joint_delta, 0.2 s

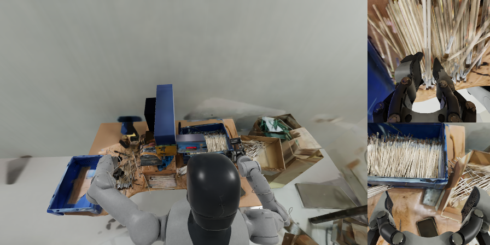R joints -68 -49 84 -135 -57 24 79, 465 -255 276, 83 9 -54, 13 -99 3, 121. L joints 161 33 -115 -56 -34 -16 -49, 390 580 28, 0 0 -100, 5 -100 0, 15. Camera -84 75 1235, 64 0 -77, -2 -100 -2

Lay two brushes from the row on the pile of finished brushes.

L501500500502500497500507
